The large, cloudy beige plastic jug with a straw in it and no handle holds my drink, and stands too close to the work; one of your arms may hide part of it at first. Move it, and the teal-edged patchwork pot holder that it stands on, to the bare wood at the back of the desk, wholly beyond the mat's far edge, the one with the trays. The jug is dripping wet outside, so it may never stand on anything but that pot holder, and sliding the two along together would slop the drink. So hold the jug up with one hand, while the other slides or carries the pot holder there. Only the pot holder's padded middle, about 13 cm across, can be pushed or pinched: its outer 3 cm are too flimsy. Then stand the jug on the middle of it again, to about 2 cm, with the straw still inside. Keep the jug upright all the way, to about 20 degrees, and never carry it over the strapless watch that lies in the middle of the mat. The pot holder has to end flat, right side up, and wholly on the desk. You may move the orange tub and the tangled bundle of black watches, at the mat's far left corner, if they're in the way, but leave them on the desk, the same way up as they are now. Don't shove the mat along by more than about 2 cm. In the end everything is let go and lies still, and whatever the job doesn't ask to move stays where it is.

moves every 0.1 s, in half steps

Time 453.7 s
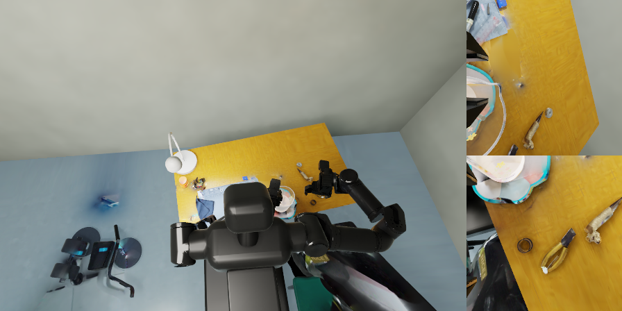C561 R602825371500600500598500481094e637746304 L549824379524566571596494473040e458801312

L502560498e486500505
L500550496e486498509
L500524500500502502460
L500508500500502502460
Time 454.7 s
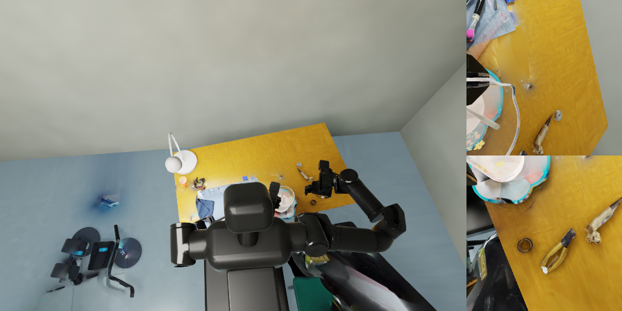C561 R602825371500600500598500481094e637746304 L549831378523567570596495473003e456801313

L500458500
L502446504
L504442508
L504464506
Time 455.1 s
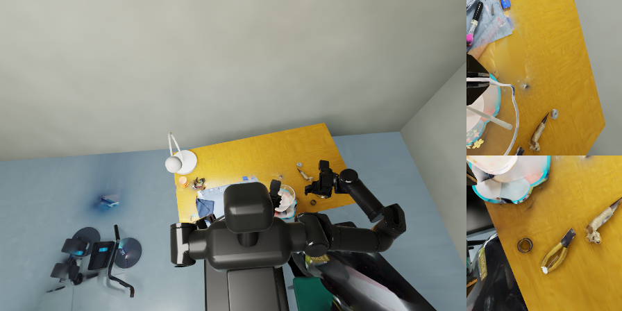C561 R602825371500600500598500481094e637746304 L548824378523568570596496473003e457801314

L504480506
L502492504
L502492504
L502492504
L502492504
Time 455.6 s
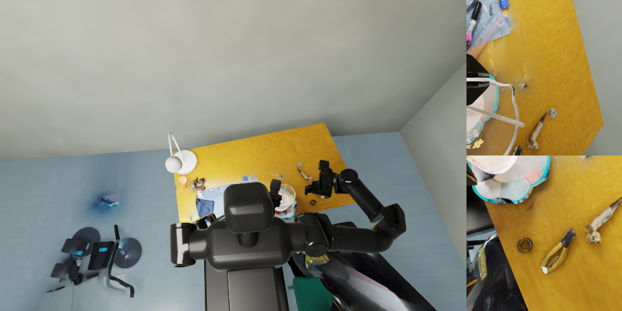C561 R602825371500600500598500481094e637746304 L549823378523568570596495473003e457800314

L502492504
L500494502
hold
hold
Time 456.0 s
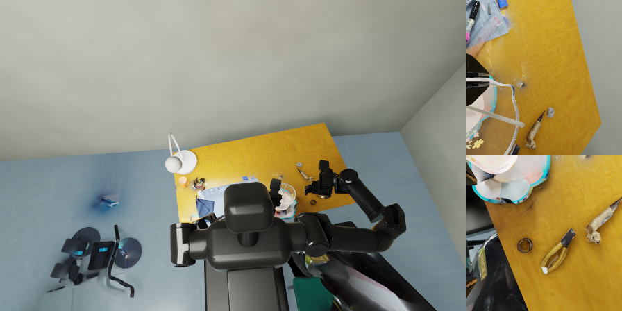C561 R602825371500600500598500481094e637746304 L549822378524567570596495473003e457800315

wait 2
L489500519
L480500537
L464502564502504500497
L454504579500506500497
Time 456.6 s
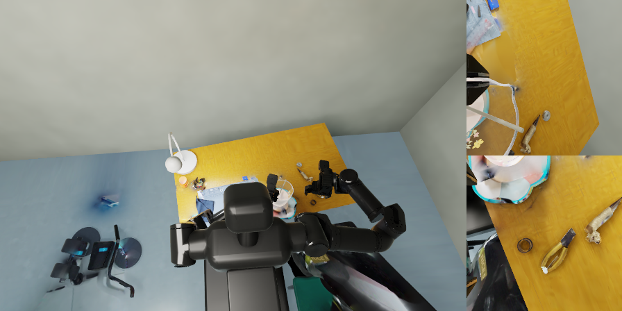C561 R602825371500600500598500481094e637746304 L545822386526567569595494470003e453799319

R482510493500502500500 L441502598500504502497
R463520486500506500500e500500502 L442498603502504500497e450466563
R436536474498510500500e498506500 L438498606502504500497e448462563
R422544466498514500500 L436498606
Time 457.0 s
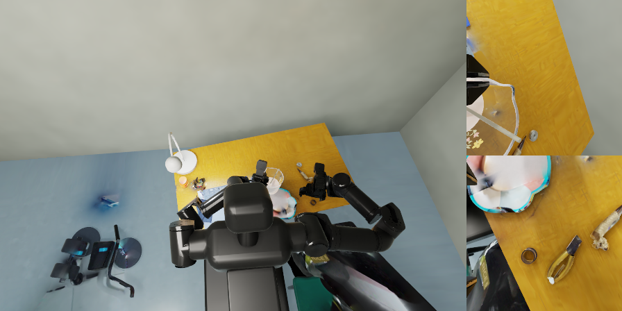C561 R594830368501600501597499474093e636748304 L534823406529567568594493467003e444793330

R408548461498514502500 L440498602500504500497
R404548463498516502500 L440500602
R402548466498516502500e472574496 L436500604500502502497
R398548468500516504500e464576496 L438500604500504502497
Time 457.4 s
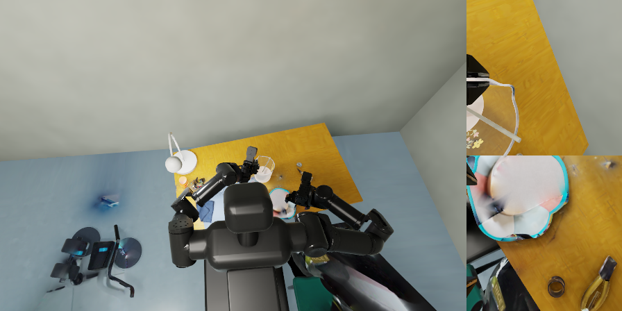C561 R576840361501600500592499462093e631762302 L523823425533567567592492463003e439785339

R402552470500514502500 L436498604500504500498
R402558470498516504500 L436498604500504500498
R411560477498516504500 L436498604
R421564482498516502500e446564501 L436498602502502502498
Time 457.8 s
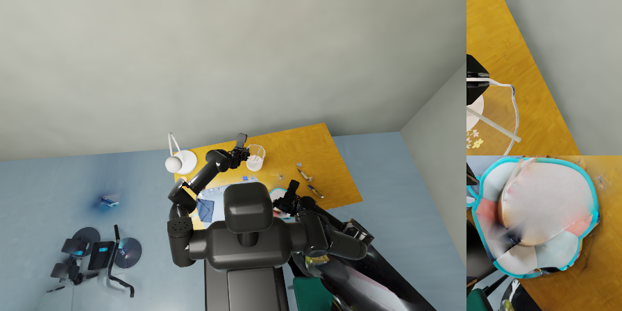C561 R559852357501600501587500451093e620778299 L511823446535567565591491460003e437776348

R439552487498512502500e463540512 L445498591500504500498
R457540492498506500500 L451500583500504500498
R480520499 L464498564
R490506499 L471500546500502500498
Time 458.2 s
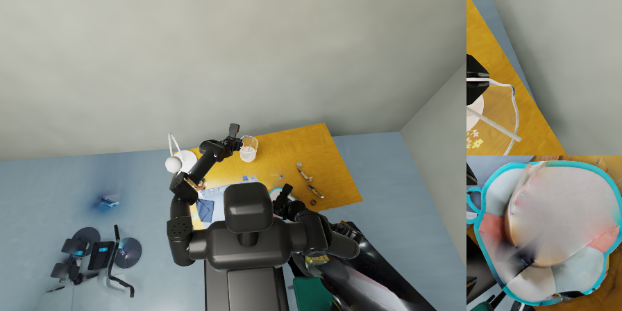C561 R552858355500600500585500447093e615784300 L503823460538566564590491457003e440768354

L487500523
Re509492510 L492500508
Re509492510
hold
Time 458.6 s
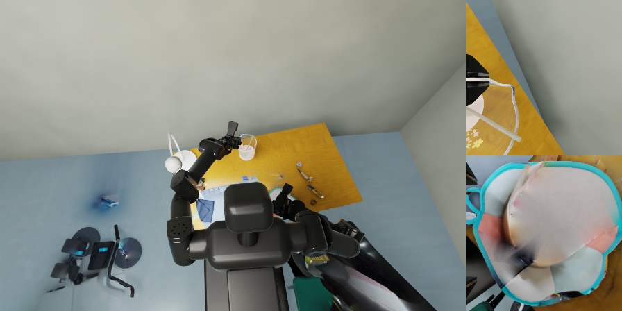C561 R552859356501600500585499447093e615783301 L502823462538567564590491457003e441766355

hold
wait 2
R498520498500502500500
R498538500500504500500
R498552500500506500500
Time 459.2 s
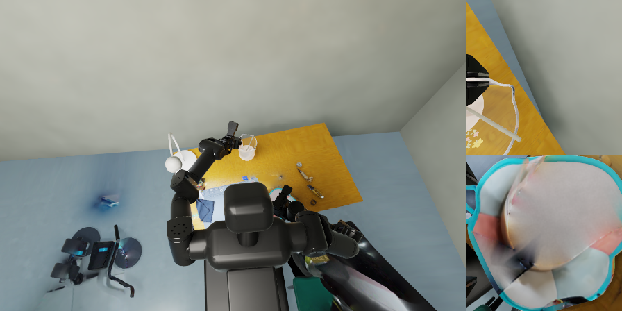C561 R551863356500600500584500446093e614784302 L502823462538567564590491456003e441766355

R498556504
R507538514e495502516
R515518523e505494526
R526506533502492500500
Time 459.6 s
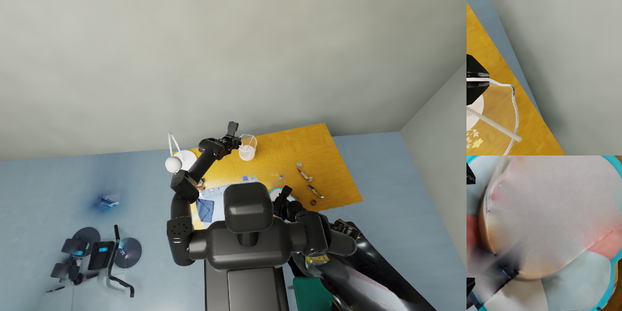C561 R552870359499600500584500446093e613785304 L502823462538567564590491456003e441766355

R528502528500484500500
R532500530500476498500
R532500534502470498500
R532500540502466498500
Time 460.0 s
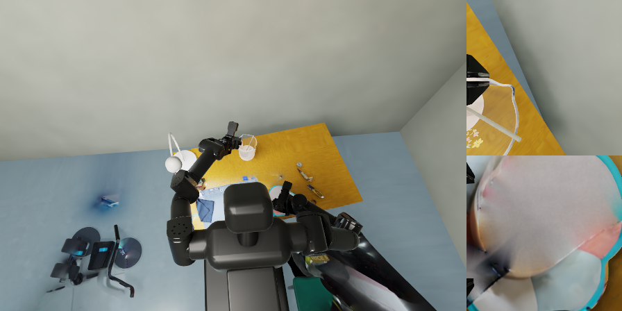C561 R558870364499600500593500463093e616781311 L502823462538567564590491456003e441766355

R533498546500464498500
R531498558500462500500
R530498566502460500500
R524498573504462498500
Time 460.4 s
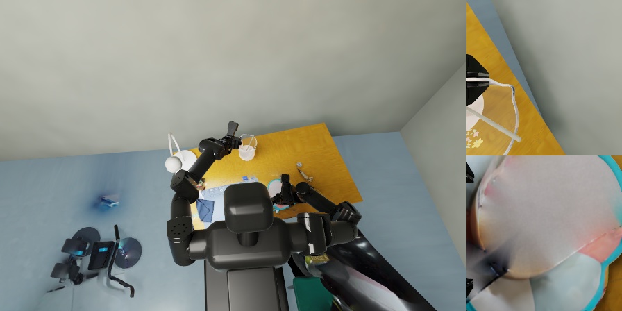C561 R563870374499600499600501491093e615778322 L502823462538567564590491456003e441766355

R516496571502464498500
R510496574502466498500
R508496576502468500500
R500496574502470500500
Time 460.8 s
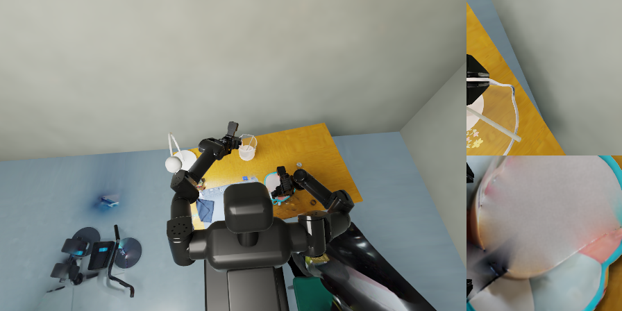C561 R565871387499600499599501516093e608777335 L502823462538567564590491456003e441766355

R496496572502472498500
R486496571502476498500
R482496569502480498500
R476496567500486500500
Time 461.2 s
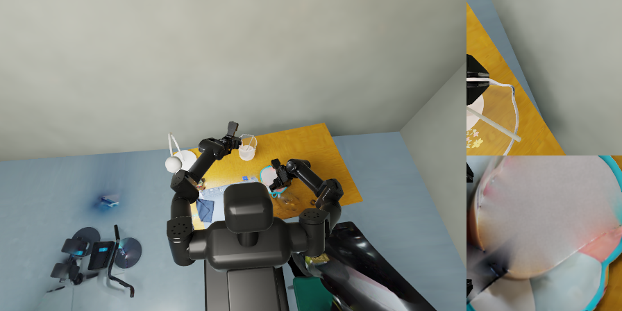C561 R562871400499600499595501532093e598774347 L502823462538567564590491456003e441766355

R474496566500490500500
R474496566502494498500
R473496562502496498500
R475496554506496500500
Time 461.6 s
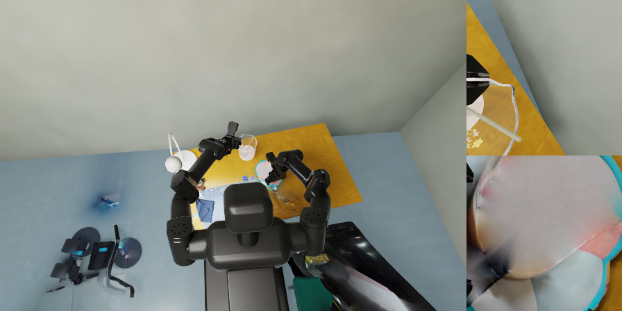C561 R556871412499600500593501536093e587771356 L502823462538567564590491456003e441766355

R481496547512498503500
R495498522525496509500
R508496502537492514500
R514500495543488520500
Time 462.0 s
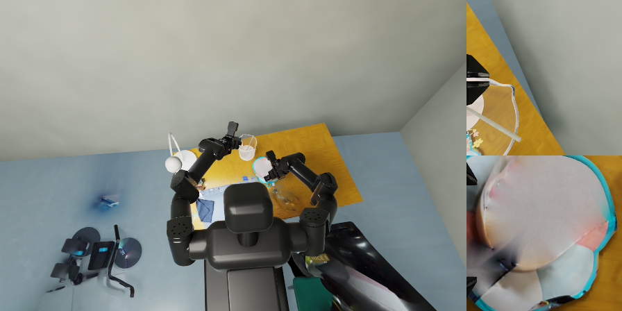C561 R554869418490597522592500540093e596772350 L502823462538567564590491456003e441766355

R504500506547486521500
R498500506547486523500
R500502500548484525500
R504504496544486526500
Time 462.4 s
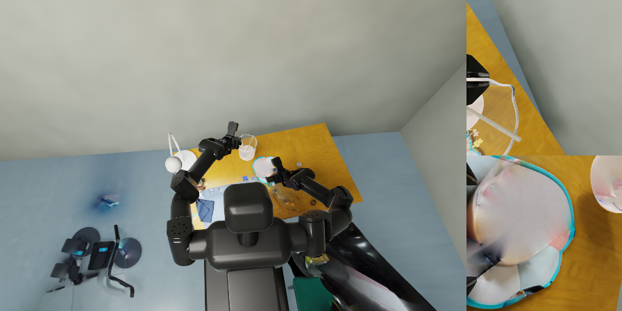C561 R553866423470579553587500550093e610774335 L502823462538567564590491456003e441766355

R506506494542488526500
R506508496535490522500
R510512493529490518500
R494506504521494513500
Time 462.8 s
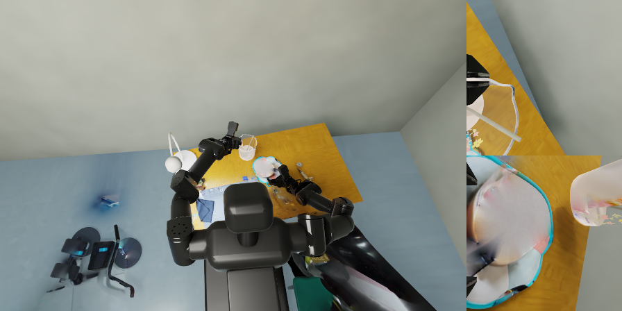C561 R553866423454558568583500556093e611779327 L502823462538567564590491456003e441766355

R487508513512500507500e471532490
R465500526506500506500e466528504
R458502530
R444498539
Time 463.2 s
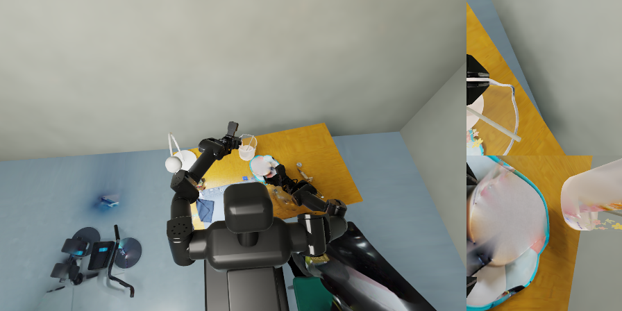C561 R546867428452553570583501556094e604784329 L502823462538567564590491456003e441766355

R438498544
R433498546
R435500546
R433498548
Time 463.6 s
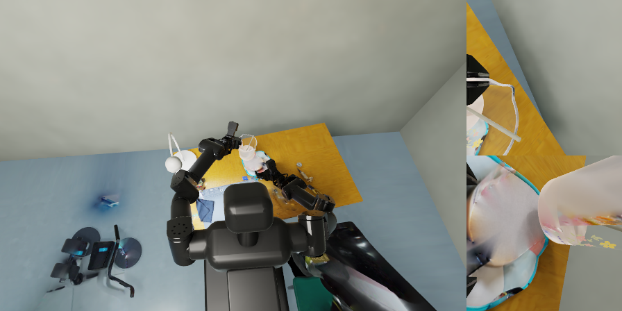C561 R533867437452553570583501556094e593787336 L502823462538567564590491456003e441766355

R435498546
R436500544
R440498543
R454498533
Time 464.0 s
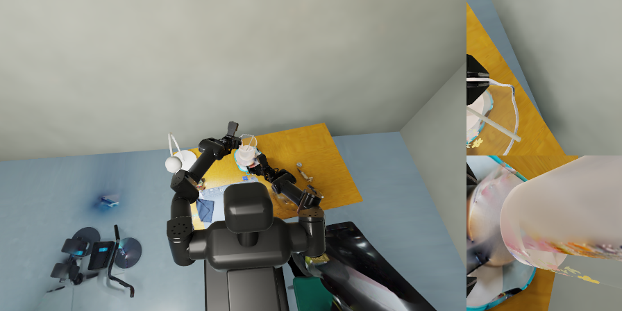C561 R521867446452553570583501556094e579787343 L502823462538567564590491456003e441766355

R467500524
R487500513
R496500504
hold
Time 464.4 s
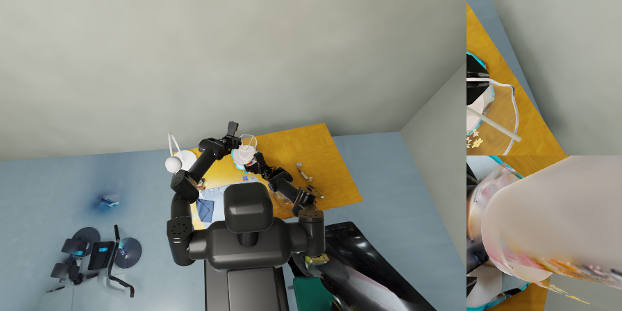C561 R518867448452553570583501556094e575787344 L502823462538567564590491456003e441766355

hold
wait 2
R513484481 L498504506
R524470463 L497510512
R541462442 L493518516
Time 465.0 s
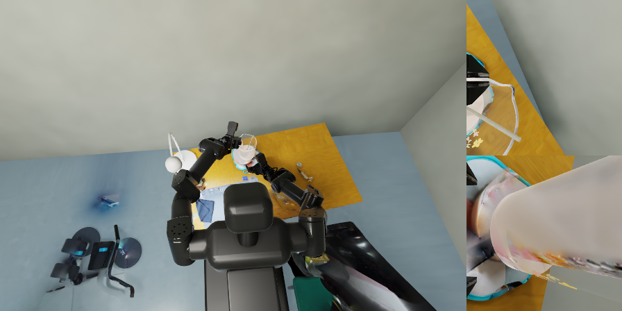C561 R521862443453553570583500556094e585786341 L502824464539566564589490456003e443765356

R544456429 L491524519
R538458438 L491530515
R529468450 L494530508
R512482473 L496526502
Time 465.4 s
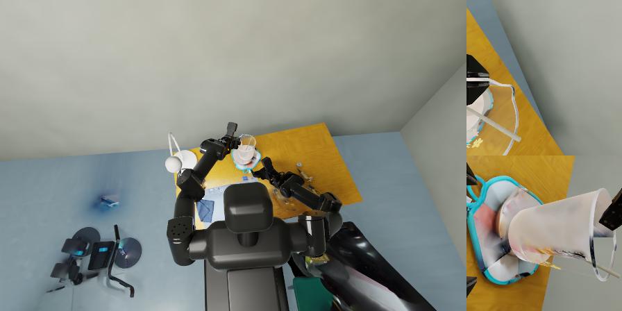C561 R528855433452553570583500556094e601783334 L501830466538566564589490456003e448764357

R508496492 L498520500
L498512500
L498506498
hold
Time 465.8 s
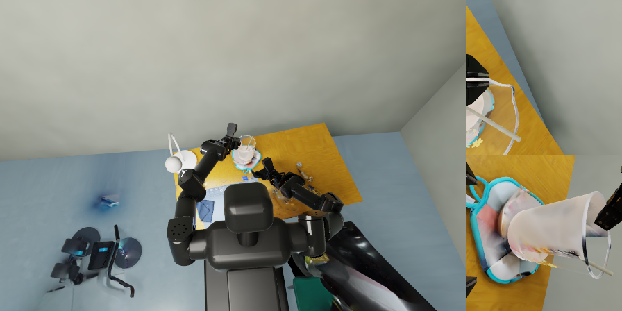C561 R528855432452553570582500557094e602783333 L501831466538566564589490456003e450764357

hold
L496504498
L496504498
L498504498
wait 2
L498502500500500502534
L498502500500500502534
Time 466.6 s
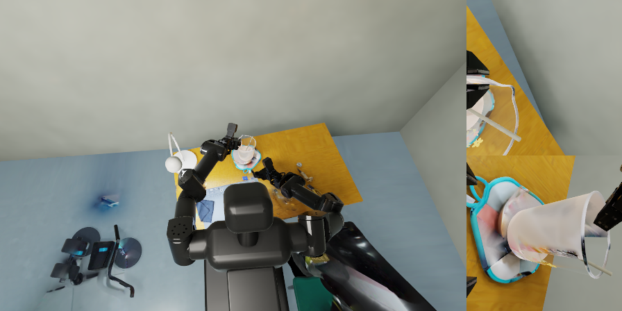C561 R529855432452553570583500556094e602783333 L501831466538566564589491456018e449764357

L498502500500500500526
L500502500500500500508
hold
hold
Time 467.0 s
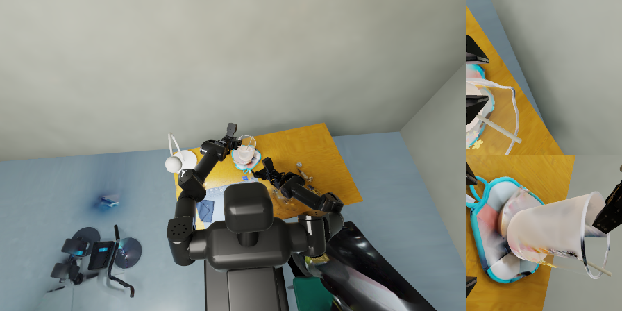C561 R529855432452553570583500556094e602783333 L500831466538566564590491456035e448764357

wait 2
L498474494
L495448490
L483426481
L476418469
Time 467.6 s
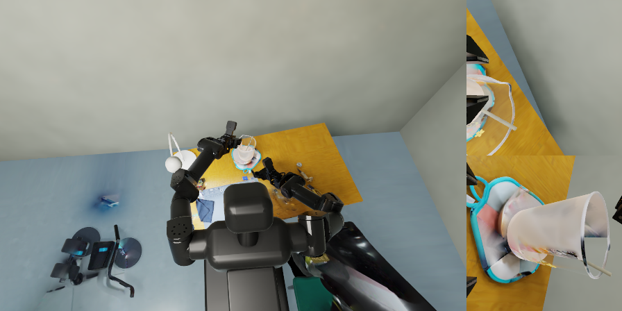C561 R529855432452553570583500556094e602783333 L499821463538567564590491457035e439765355

L453426449
L440436431
L444458439
L461470454
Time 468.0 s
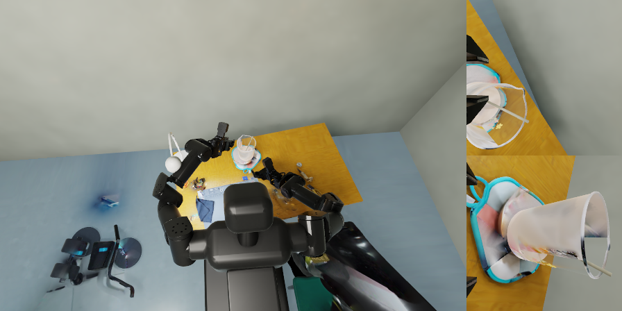C561 R529855432452553570583500556094e602783333 L489810451538566564589491456035e422767349

L481484475
L490496493
hold
hold
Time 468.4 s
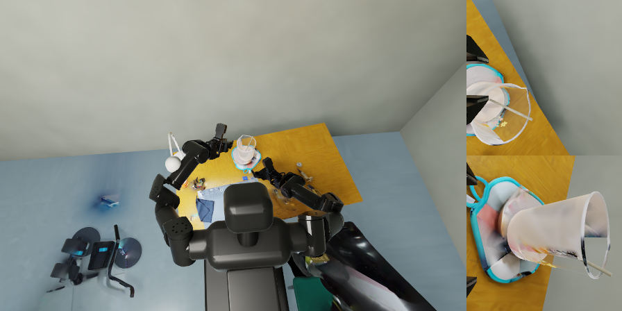C561 R529855432452553570583500556094e602783333 L487809449538566564589491456035e419768347

hold
hold
hold
hold
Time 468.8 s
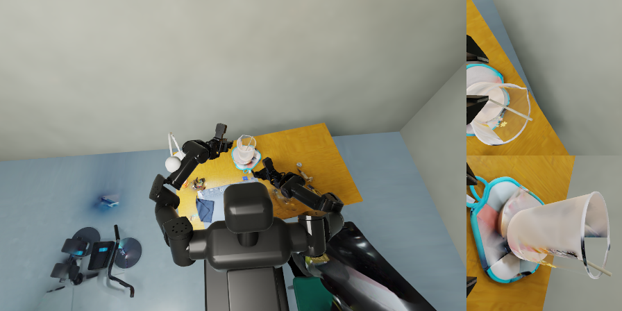C561 R529855432452553570583500556094e602783333 L487809449538566564589491456035e419768347

hold
hold
hold
hold
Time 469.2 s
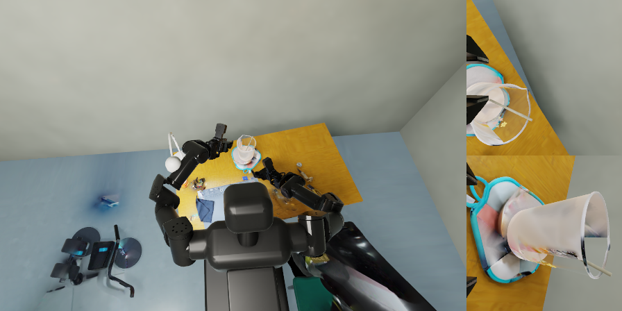C561 R529855432452553570583500556094e602783333 L487809449538566564589491456035e419768347

hold
hold
hold
hold
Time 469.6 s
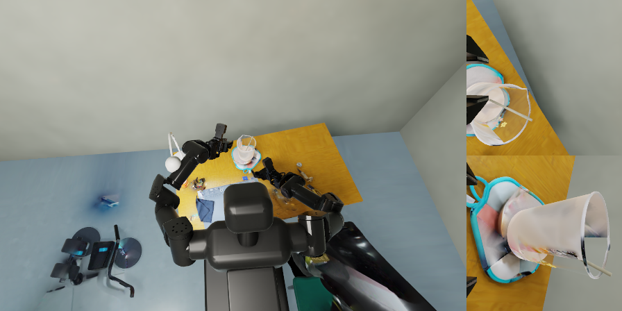C561 R529855432452553570583500556094e602783333 L487809449538566564589491456035e419768347

done
